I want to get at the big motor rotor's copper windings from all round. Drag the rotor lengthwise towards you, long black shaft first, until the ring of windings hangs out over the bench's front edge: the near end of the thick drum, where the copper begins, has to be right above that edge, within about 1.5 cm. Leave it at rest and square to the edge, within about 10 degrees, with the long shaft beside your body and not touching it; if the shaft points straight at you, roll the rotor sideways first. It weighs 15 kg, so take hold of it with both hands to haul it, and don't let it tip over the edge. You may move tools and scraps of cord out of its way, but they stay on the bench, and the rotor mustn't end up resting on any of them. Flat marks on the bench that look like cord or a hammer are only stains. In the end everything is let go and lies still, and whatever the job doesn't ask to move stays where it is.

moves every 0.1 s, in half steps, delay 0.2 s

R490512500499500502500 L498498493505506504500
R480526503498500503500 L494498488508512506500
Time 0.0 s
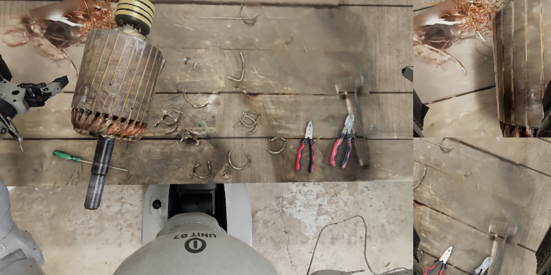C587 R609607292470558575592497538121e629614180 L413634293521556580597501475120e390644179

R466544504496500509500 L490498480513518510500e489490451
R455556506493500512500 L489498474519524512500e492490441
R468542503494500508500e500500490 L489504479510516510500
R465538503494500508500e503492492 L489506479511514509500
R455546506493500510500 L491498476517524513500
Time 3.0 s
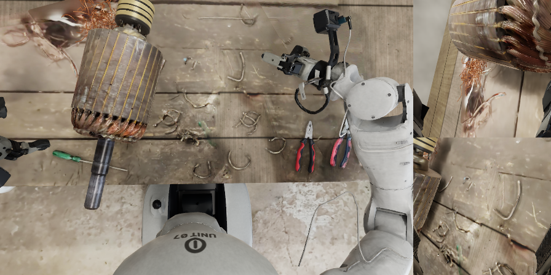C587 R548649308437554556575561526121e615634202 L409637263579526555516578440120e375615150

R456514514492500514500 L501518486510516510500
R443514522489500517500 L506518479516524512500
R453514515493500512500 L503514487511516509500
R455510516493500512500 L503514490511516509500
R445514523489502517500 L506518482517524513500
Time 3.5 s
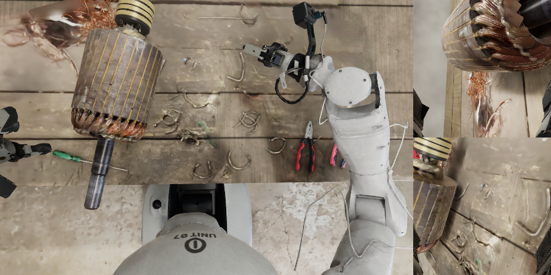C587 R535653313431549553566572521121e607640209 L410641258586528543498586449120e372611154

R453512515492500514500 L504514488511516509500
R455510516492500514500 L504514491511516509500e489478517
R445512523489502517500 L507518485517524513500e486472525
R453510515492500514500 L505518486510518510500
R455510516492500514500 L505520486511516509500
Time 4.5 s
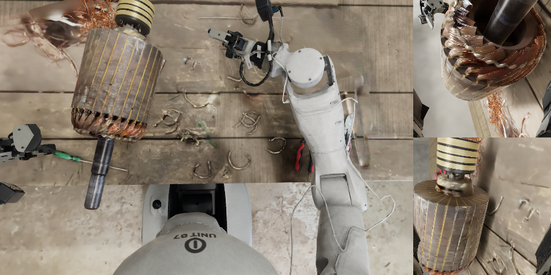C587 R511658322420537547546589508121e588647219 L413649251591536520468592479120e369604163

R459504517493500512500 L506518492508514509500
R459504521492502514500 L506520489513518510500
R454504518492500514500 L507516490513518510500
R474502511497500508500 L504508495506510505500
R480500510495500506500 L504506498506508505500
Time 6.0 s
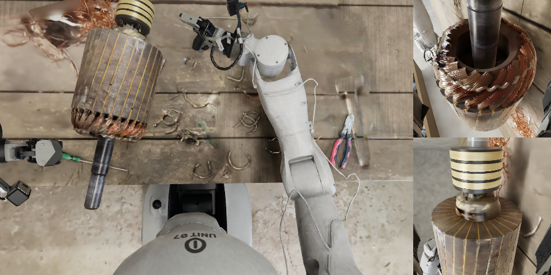C587 R490662330413524544525597495121e569646227 L417656247588548503452587511120e367596171

hold
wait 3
L516510495496504495491
L534520491496506489491
L547532485493506487476
L555536481491506483481
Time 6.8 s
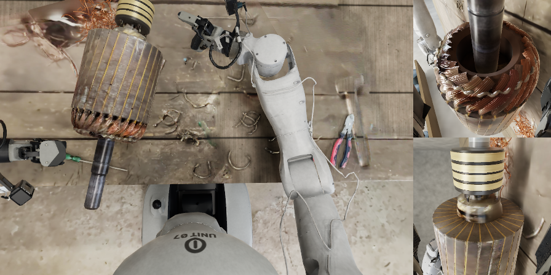C587 R490661330413524544524597495121e568646228 L419658246589545501455588513115e367594175

L549536479489508484489
L546538480488508486486
L547538481491508486487
L540532480491506488486
L529524485492504491493
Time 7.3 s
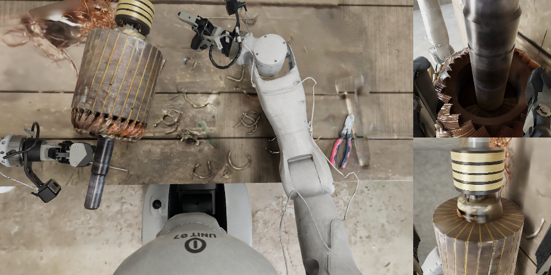C587 R489661330413524544524597495121e568646228 L433665243595531494470595510085e368587192

L515512494496502495460
L503506500500502500461
L499500504500500500475
L499500504499498502492e498504493
L500500503499498502492e496504492
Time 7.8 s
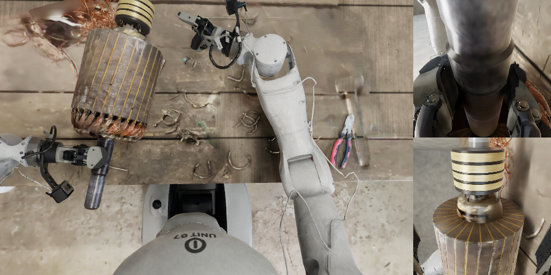C587 R490661330413524544524597495121e568646228 L438669240596525490476597507045e371588201

L500500503500498500492
L502502504500500503490
L504502501502500507490
L509502502503498512490
L500500500500500500490
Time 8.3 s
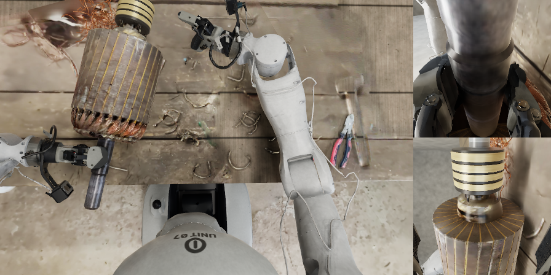C587 R490661330413524544524597495121e568646228 L438669240596526489475596507045e371588200

L500500500500500500490
L492498501
L492498501
L493500502
L494500501
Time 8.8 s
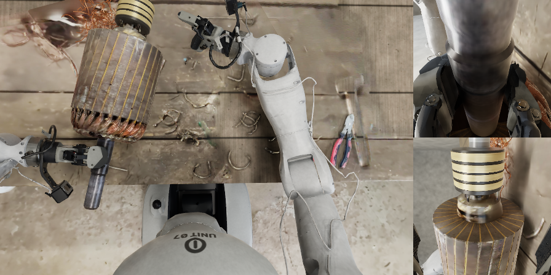C587 R490661330413524544524597495121e568646228 L438669240596528490473596507045e370588199

L494500501
L494500501
L494500501
L494500501
L496500502
L497500500502500504490
L498500499502500507490
L502500501502500507490
L504500501502500507490
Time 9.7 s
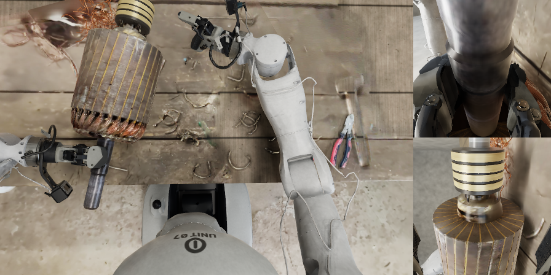C587 R490661330413524544524597495121e568646228 L438669240595529490472596508045e370588198

L507500498503500510490e492504474
L510500497503500510490e492506471
L512500497503500510490
L515500497504502511490
L516500495504502511490
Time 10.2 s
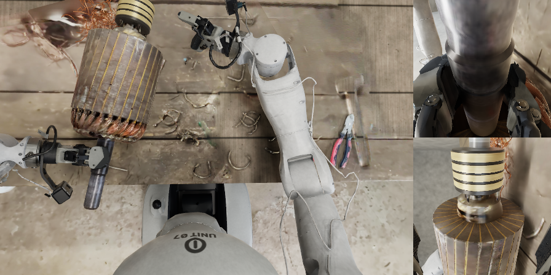C587 R490661330413524544524597495121e568646228 L438669241593536491464593509045e369588193

L516500495505502514490
L518500496505502514490
L518500496506502515490
L516502495505500516490
L516500495507500518490
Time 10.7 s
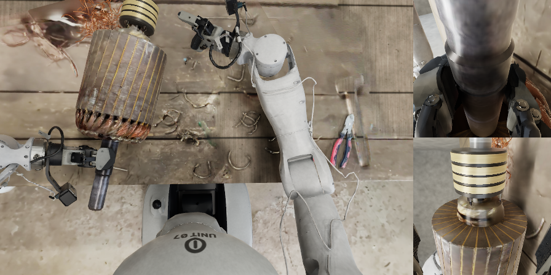C587 R490661330413524544524597495121e568646228 L441670240588547492454588512045e367589187

L515500497507502518490
L514500495505502516490
L518500493506502515490
L519500495508502516490
L519500495507502518490
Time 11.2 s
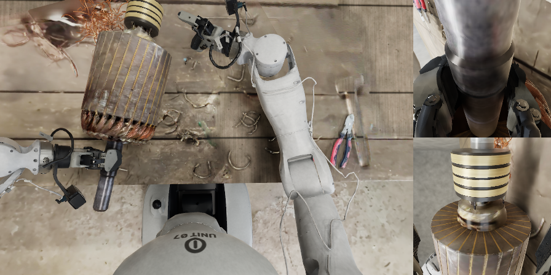C587 R490661330413524544524597495121e568646228 L444670239580560494441580514045e367591181

L518500493507502518490
L518500493507502518490
L515500494507504518490
L515498494505504516490
L518500493507504518490
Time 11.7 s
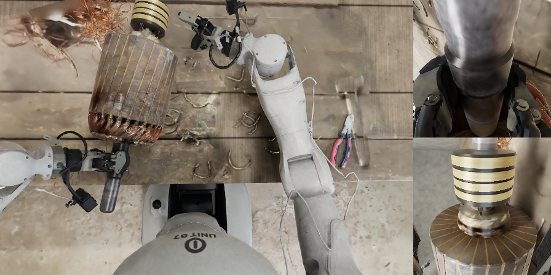C587 R490661330413524544524597495121e568646228 L448671238570572497430569517045e366591178

L519498492508504516490
L519498492508504516490
L518500493507504518490
L518500493505504516490
L516498492506504515490
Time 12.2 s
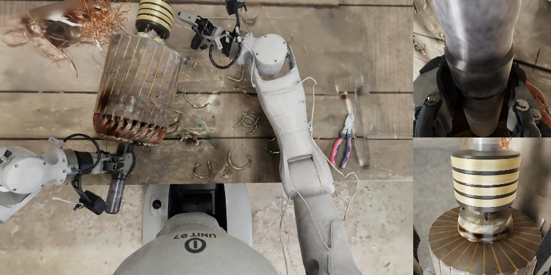C587 R490661330413524544524597495121e568646228 L451672238558582500420557519045e367590181

L513498493506504515490
L512498494504504511490
L515496494503504510490
L516496492504504511490
L515496494504504508490
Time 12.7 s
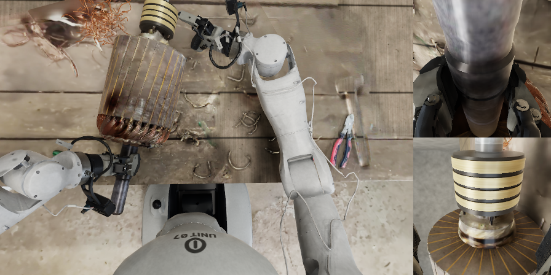C587 R490661330413524544524597495121e568646228 L453672237547588502413545520045e368586187

L512496494504504505490
L509496494503504502531
L509496494503504500531
L504498498503502500521
hold
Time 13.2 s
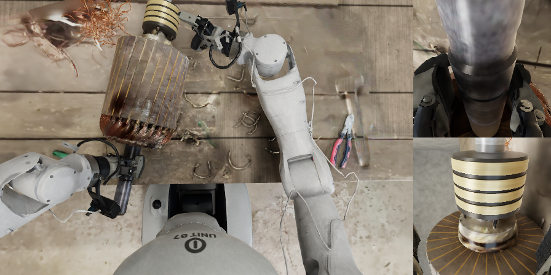C587 R490661330413524544524597495121e568646228 L455672236542591503411540522062e369583192

hold
hold
hold
hold
hold
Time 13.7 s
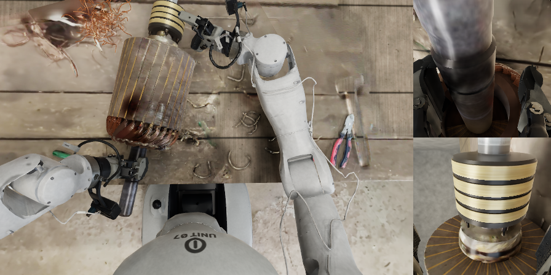C587 R490661330413524544524597495121e568646228 L455672236542591504411540523074e369583192

hold
hold
hold
hold
hold
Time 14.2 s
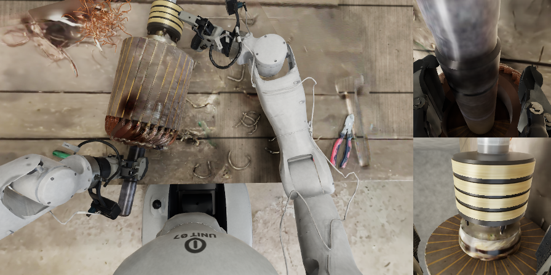C587 R490661330413524544524597495121e568646228 L455672236542591504411540523074e369583192

hold
hold
hold
hold
hold
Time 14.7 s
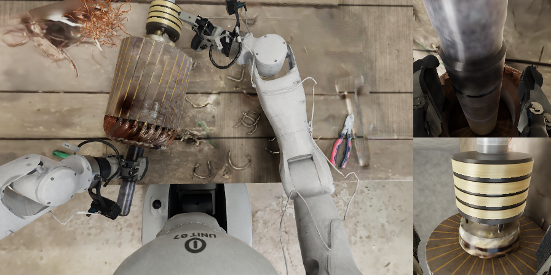C587 R490661330413524544524597495121e568646228 L455672236542591504411540523074e369583191

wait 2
R495502496 L502498501498498493500
R492506494499496502500 L503496502495494486500
R485512486499492502500 L500496503493494477500
R479514484497492500500 L502496501492498468500
R473514482497492500500 L499498502492498468500
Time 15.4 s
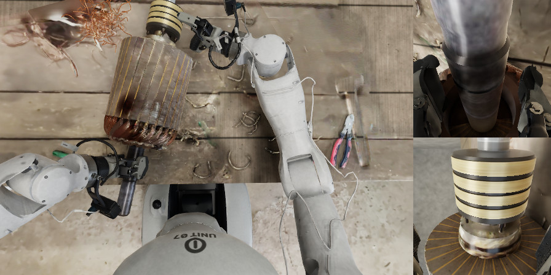C587 R489662329412523542523597495121e567646228 L456671236549587503414547521074e368585189

R473512482497490500500 L497498500492498468500
R475512483497490500500 L497500500490498467500
R475510486497490500500 L496502499489498469500
R474512485497490500500 L496504499490500470500
R473510487498490499500 L496504499490500470500
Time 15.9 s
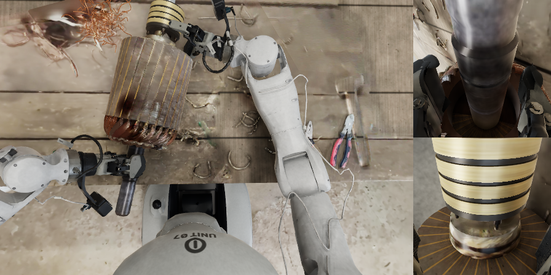C587 R483665325409524534523597494121e564645229 L458669237573568498433573517074e367589183

R473510487498490499500 L496506499490498470500
R476508489497492500500 L498506499491498473500
R485508493 L497508498495500484500
R486506495500496500500 L498508496495500484500
R485504493500494500500 L501504498493500480500
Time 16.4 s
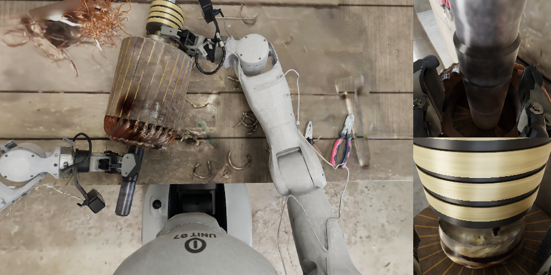C587 R476667322407524527523597494121e560642232 L458668237589545494456589511074e368588189

R485504493 L500508497493500482500
R492502497 L500506497496500492500
R492502497500496500500 L500504497496500492500
R490504497 L503500500497500485500e514498541
R490504497498496499500 L501504498495502486500e514500541
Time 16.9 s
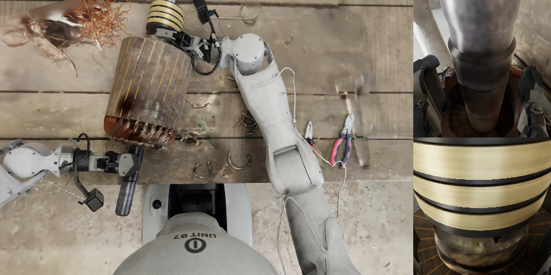C587 R473668321406523524523597495121e558641233 L459668236595532493469595508074e370588197

R492502497 L500506497496502492500
R492502497 L500504497497500490500
R495502496500498500463 L500502497498500493462
R495502496500498500463 L500504497498502499462
R497500498500498500474 L500500500500502500476
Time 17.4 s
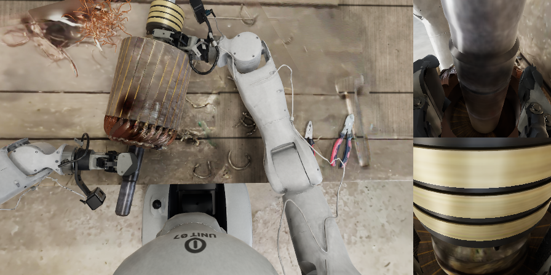C587 R472669321405524522523597495115e556639234 L459668236598521493480598505068e372589203

R497502498498498499488 L500498500500500500491
R497502498498498499488 L500498500500500500491
R497502498500500500488 L500498500500500500491
R497502498
R497502498
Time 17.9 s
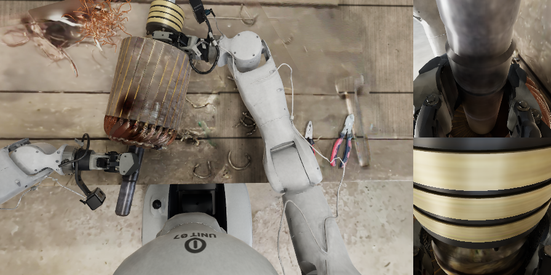C587 R472669321405524521523597495096e556638235 L459669236598521492480598505046e372589204

R497502498
R497502498
R497502498
R497502498
R497502498
R497502498
R497502498
R497502498
R497502498
R497502498
R497502498
R494500495 L500500497
R492496494 L500500493
R489494489 L502500491
R485494486 L503500487
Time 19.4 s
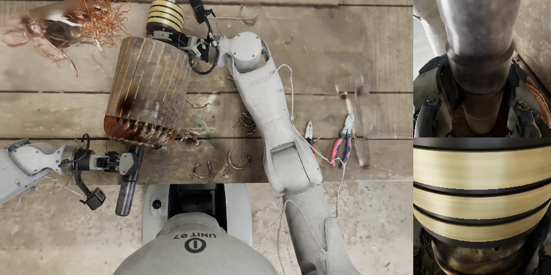C587 R472669321405524522523597495096e556639234 L459669236598521493479598504046e372589203

R481492483 L502502484
R479490479 L502502481
R475488473500494503490 L504502475
R470486470500492503490 L503502470
R470486467500490503490 L503502470499506502490
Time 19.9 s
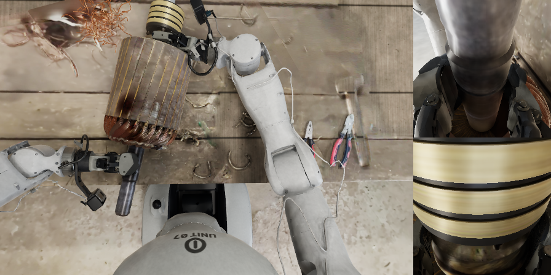C587 R472669321406525525524597494096e558641232 L459669236598521495479598505046e371589202

R470486467499490504490 L503502470497506500490
R471486465499490504490 L504502468498506499490e500496500
R470486464499490504490 L504502465498506499490e500496500
R468486460499490504490 L504502462497508500490
R467486457499490504490 L505502461497508500490
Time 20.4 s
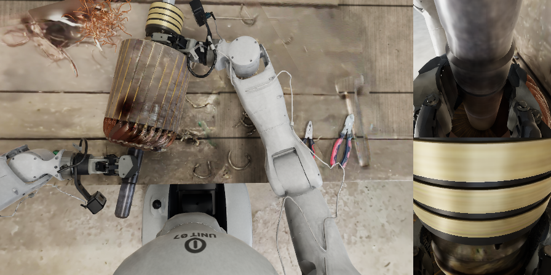C587 R471669319407526525525597494096e558643231 L459668234598521497479598505046e370589199

R467486454499488504490 L506502456498506499490
R467486452499488504490 L505502454498506499490
R465486450499488504490 L504502452497506500490
R465486450499488504490 L505502454497506500490
R466486449499488504490 L505502454497506498490
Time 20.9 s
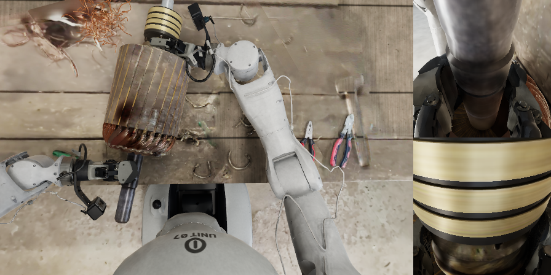C587 R470669316407526525525597494096e560645229 L458668231598522498478598505046e369589195

R468486450499488504490 L505502454497506498490
R466486449501488506490 L505502454497506500490
R466486449501488506490 L505502454497506500490
R466486449499486504490 L505500454497506498490
R466486449499486504490 L505500454497506498490
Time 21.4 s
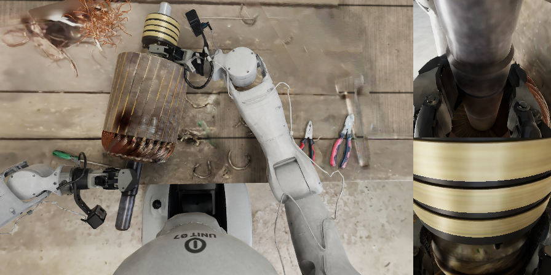C587 R469669311406526524525597495096e561649226 L458669225598522499478598505046e368590188

R466486446499486504490 L505502454498506499490
R466486446499488504490 L507502452497506500490
R467484447499488504490 L505500454497506500490
R467484447499488504490 L507500455498506499490
R467486447501486506490 L506500456498506499490e500512464
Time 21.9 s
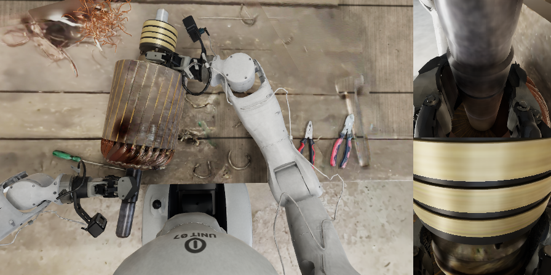C587 R468669307406526522526596495096e562651223 L458669220598522501478598504046e367592180

R467486447501486506490 L506500456498506499490
R467486444499486504490 L507500455497506498490
R467484444499486504490 L507500455497506498490
R467484444499488504490 L507500455497506500490e507520445
R468486443498488506490 L508500453497506500490e509522442
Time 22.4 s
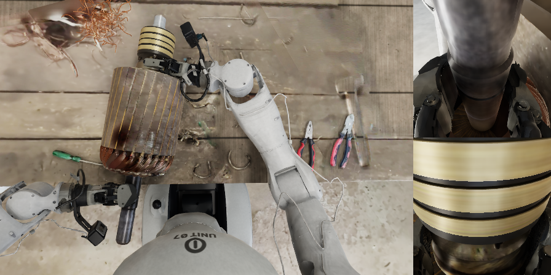C587 R466669302406526521526596495096e564653221 L458669215598521502479598504046e367595170

R468486443500486507490 L508500456498506499490
R469486446498486506490 L507500458498506499490
R468486443499486504490 L506500456497506498490
R469486441499486504490 L507500455497506498490e514512455
R469486441499486504490 L507500455498506499490e516516449
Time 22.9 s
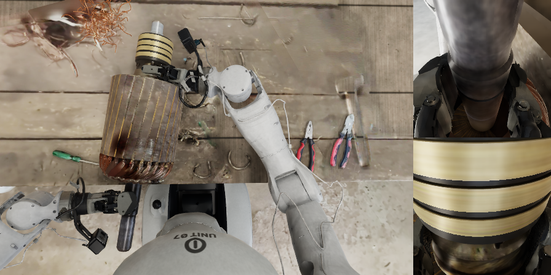C587 R465668298405526519526596496096e564655218 L458669210598522504478598504046e369598159

R468484443499486504490 L508500456
R470486444498488506490 L507500458497506500490
R468486443500488507490 L507500458
R469486441498486506490 L507500458497504498490e521508456
R469486441499486504490 L507500458e525512451
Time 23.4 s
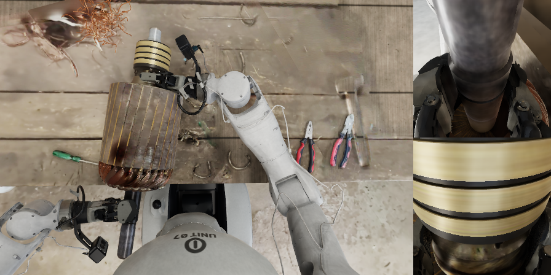C587 R464668293405526518526596496096e566656215 L458669205598522505478598503046e372600149

R469486441499486504490 L508500456
R471486442499488504490 L507500458
R471484440499486504490 L507500458497506500490
R471484440498486506490 L507500458e527504455
R471484440498486506490e492512481 L506500459497504500490e532510452
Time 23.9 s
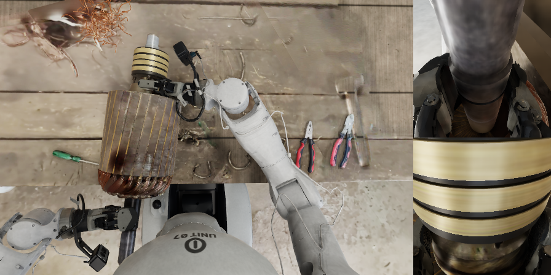C587 R463668288405526517526596496096e566658213 L458669200598521506479598503046e376601141

R471484442498486506490 L506500462
R473484444498486506490 L505500464
R472484441498486506490 L506500462498504499490e527500465
R472484438498486506490 L506500459e534504458
R472484438499486504490 L508500460
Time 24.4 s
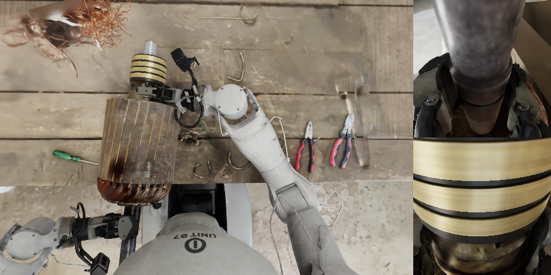C587 R462668283405526515526596497096e566660210 L458669195597521507478598503046e382602133

R472484441499486504490 L506500462498504499490
R472484441498486506490 L506500462e533498467
R472484441500486507490 L505500464497502500490e536500467
R500500500500500500490 L500500500500500500490
R500500500 L500500500
